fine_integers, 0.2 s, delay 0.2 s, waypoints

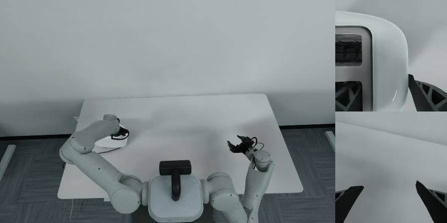R 363 -408 181, 77 30 -56, 38 -92 4, 82. L 442 360 136, 20 0 -98, -5 -100 -1, 48. Camera -137 18 1308, 55 0 -84, -3 -100 -2
36265,-40788,18112,-25899,-5412,-13893,8220,44212,35962,13616,-31167,867,-3091,4836

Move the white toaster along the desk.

36265,-40788,18112,-25899,-5412,-13893,8220,44369,35467,13092,-31280,841,-3069,386
